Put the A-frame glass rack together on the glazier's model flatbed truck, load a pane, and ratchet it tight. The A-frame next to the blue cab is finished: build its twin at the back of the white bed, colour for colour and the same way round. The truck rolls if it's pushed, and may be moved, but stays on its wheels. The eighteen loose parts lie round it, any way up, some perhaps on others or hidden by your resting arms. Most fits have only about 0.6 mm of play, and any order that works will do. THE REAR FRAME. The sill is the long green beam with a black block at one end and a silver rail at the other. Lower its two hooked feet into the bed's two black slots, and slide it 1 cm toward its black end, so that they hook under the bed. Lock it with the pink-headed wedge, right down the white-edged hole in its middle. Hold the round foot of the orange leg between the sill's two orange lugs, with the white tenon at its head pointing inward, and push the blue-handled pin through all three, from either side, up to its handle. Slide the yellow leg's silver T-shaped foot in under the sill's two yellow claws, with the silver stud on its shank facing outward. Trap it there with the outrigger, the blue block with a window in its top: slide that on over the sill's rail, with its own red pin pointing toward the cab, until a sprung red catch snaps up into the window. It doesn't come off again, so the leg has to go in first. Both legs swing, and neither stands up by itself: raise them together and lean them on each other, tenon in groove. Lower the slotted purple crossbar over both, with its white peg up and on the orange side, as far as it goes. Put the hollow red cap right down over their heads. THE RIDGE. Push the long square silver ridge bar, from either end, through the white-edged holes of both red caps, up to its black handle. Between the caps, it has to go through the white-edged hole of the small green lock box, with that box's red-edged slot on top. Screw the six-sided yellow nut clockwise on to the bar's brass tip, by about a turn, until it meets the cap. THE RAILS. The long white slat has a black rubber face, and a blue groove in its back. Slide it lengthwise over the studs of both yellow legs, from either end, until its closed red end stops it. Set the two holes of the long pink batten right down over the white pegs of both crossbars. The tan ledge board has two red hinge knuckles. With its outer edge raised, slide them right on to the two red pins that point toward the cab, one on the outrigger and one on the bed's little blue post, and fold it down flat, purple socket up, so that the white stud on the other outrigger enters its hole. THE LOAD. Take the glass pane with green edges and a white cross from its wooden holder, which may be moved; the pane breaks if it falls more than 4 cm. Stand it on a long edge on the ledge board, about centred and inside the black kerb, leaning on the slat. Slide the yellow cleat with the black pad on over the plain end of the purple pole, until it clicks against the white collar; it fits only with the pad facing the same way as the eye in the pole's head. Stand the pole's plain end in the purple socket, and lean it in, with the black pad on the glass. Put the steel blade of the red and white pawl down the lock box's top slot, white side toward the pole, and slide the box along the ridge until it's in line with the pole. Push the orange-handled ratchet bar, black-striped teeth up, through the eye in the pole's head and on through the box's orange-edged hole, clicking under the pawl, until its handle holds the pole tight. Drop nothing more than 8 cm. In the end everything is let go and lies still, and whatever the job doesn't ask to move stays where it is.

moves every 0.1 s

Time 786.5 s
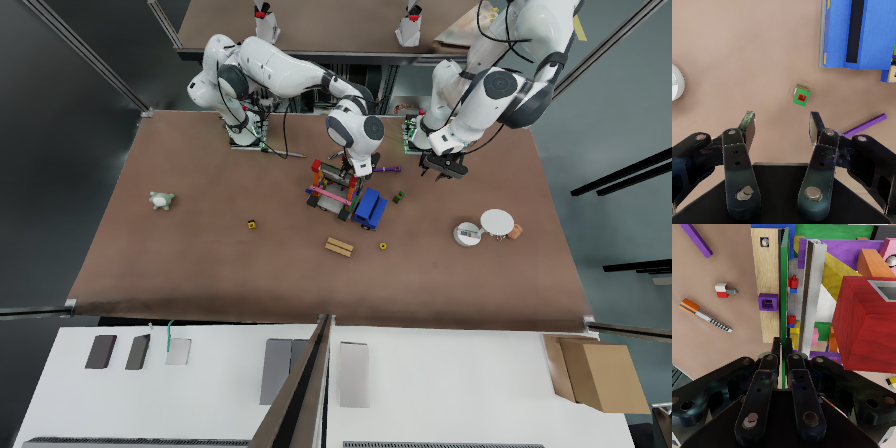C572 R505711380478595520458509410005e423634433 L586677354497600495410500544049e652598458

R499501501
hold
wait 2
R500502500
R500503500
R500505500
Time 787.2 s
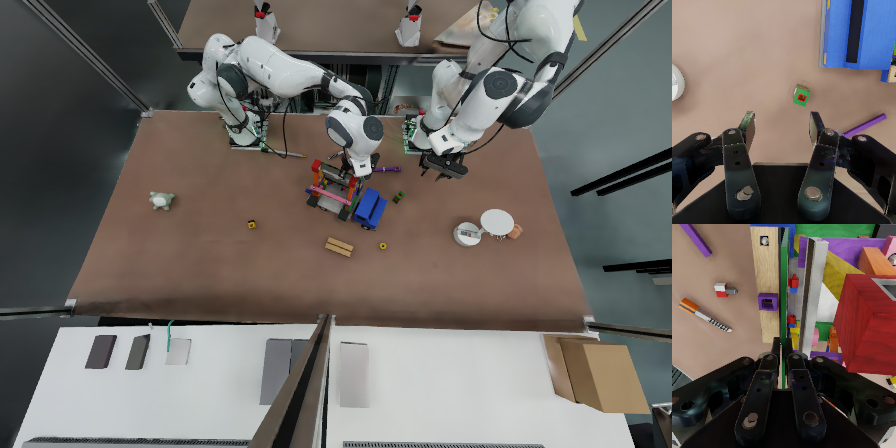C572 R505711380478595520458509410005e423633433 L586677354497600495410500544049e652598458

R500506500
R500506500
R500506500
R500506500
R500508500
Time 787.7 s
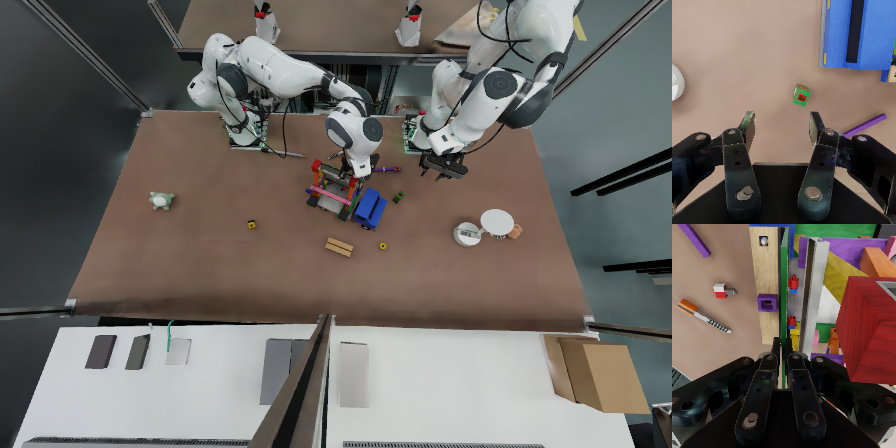C572 R505712381478595520457509410005e423633433 L586677354497600495410500544049e652598458

R500500500
hold
hold
hold
R500500500500500500514
R500500500500500500508
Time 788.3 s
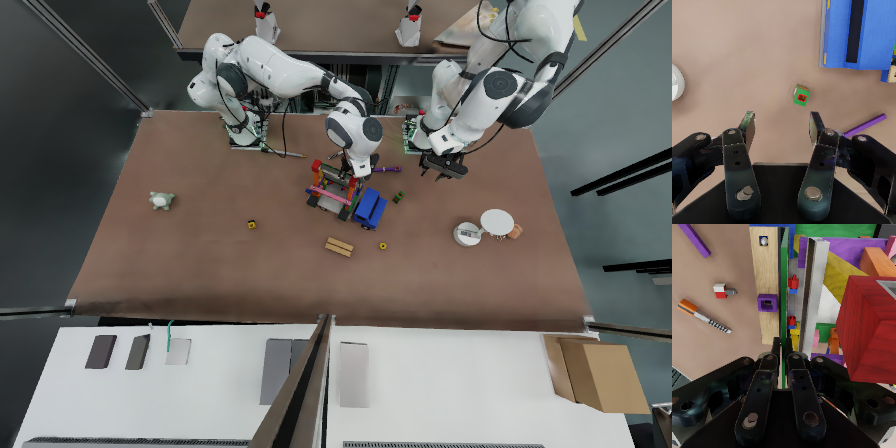C572 R505712381478595520457509410010e423633433 L586677354497600495410500544049e652598458

R500500500500500500508
hold
hold
R500502500
R500502500
R500502500
R500502500
R500502500
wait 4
R503489497
R506478495
R503464492500501500500
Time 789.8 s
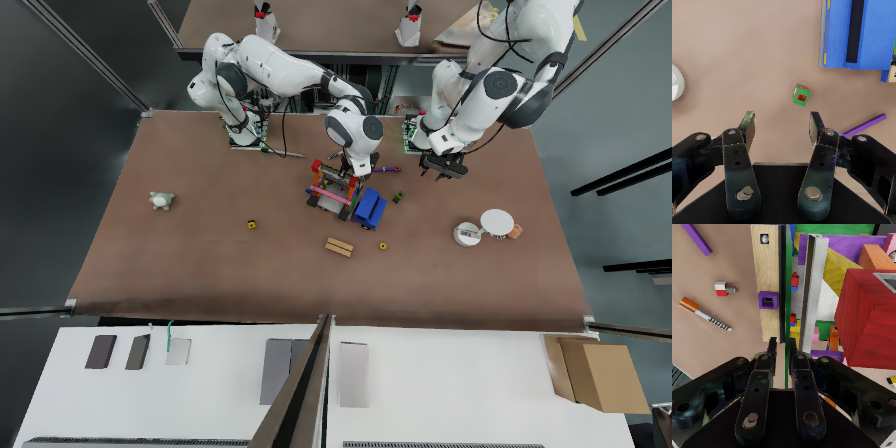C572 R505711381478595520457509410012e422633433 L586677354497600495410500544049e652598458

R501455490499502499500
R499457488498503499500
R492459489498504499500
R484460490498506499500
R477457491498507499500
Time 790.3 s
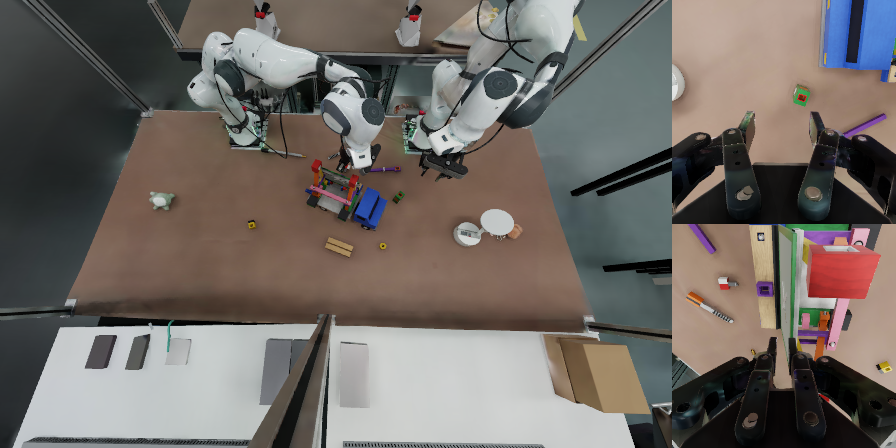C572 R503695377480596518456507411012e421631433 L586677354497600495410500544049e652598458

R480465495499506499500
R475466498499507499500 L494502504500501500487
R470467500499508500500 L487505507500503500487
R465465500499509500500 L481508511501504500487
R471473501499507500500 L484508510501503500500
